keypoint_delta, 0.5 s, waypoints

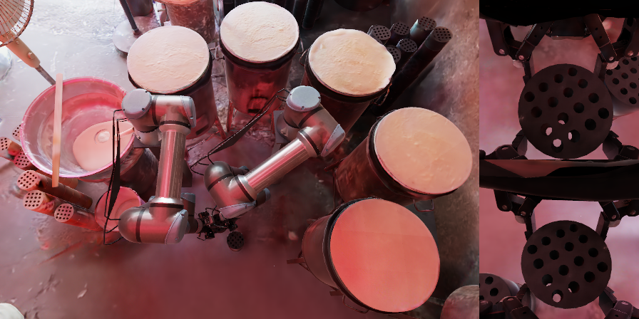R -84 1578 248, -40 90 -14, -33 0 94, 81. L -151 1578 225, 40 91 14, 33 0 -94, 84. Camera 1834, 0 93 37, 100 0 0

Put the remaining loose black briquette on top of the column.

R544457455490500524508499486 L545456463490500520511499475
